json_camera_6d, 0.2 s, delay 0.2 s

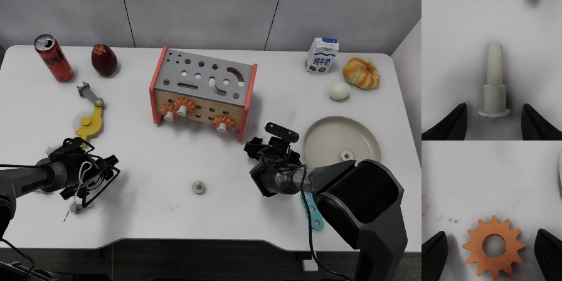R 171 20 912, 25 -27 93, 92 38 -14, 72. L -293 99 859, -19 21 96, 75 -59 28, 44. Camera 851, 3 -41 -91
{"right": {"position": [0.171, 0.020, 0.912], "rotation": [0.313, -0.888, -0.336, 0.917, 0.375, -0.137], "gripper": 0.072}, "left": {"position": [-0.293, 0.099, 0.859], "rotation": [-0.629, -0.776, 0.048, 0.754, -0.593, 0.283], "gripper": 0.044}}

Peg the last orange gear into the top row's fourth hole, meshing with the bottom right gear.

{"right": {"position": [0.171, 0.019, 0.912], "rotation": [0.312, -0.888, -0.337, 0.917, 0.374, -0.137], "gripper": 0.068}, "left": {"position": [-0.292, 0.099, 0.861], "rotation": [-0.634, -0.771, 0.052, 0.749, -0.597, 0.288], "gripper": 0.039}}
